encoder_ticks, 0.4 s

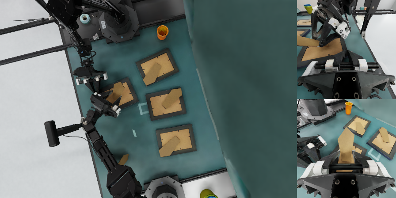R joints 28 47 -17 -66 66 106, -108 101 54, 65 53 -54, 67 -74 8, 45. L joints -56 27 54 -55 -65 8, -208 141 24, -6 -94 -34, -100 7 0, 6. Camera 36 2 940, 1 4 -100, 97 -26 0
2368,2581,1857,1303,2802,3250,45,1413,2355,2663,1419,1304,2140,6

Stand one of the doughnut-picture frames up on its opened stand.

2375,2576,1855,1288,2818,3242,0,1369,2279,2704,1351,1326,2198,6
